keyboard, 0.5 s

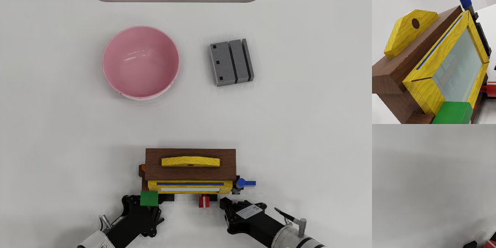R 73 918 101, -64 59 50, -77 -50 -39, 0. L -50 934 115, 63 42 65, 47 45 -75, 0. Camera 950, 0 96 27, 100 0 0

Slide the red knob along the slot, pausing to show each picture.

R> a1 f1 L> r1 w1
